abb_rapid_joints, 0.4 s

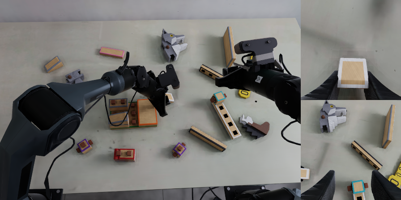R joints 11 69 -47 -1 30 1, 324 -244 232, 69 12 -72, 17 -99 0, 42. L joints -40 130 -85 -35 31 62, 344 -75 31, 13 -48 -87, -97 -25 0, 31. Camera 4 0 717, 44 -3 -90, -2 -100 2
T_ROB_R: MoveAbsJ [10.8,68.6,-46.8,-0.9,29.8,1.5], vmax, fine, tool0;
T_ROB_R: g_MoveTo 42.2;
T_ROB_L: MoveAbsJ [-40.3,129.8,-85.1,-35.5,31.5,62.1], vmax, fine, tool0;
T_ROB_L: g_MoveTo 30.8;

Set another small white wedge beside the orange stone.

T_ROB_R: g_MoveTo 44.3;
T_ROB_L: MoveAbsJ [-40.6,131.0,-85.8,-32.5,31.7,59.5], vmax, fine, tool0;
T_ROB_L: g_MoveTo 0.0;
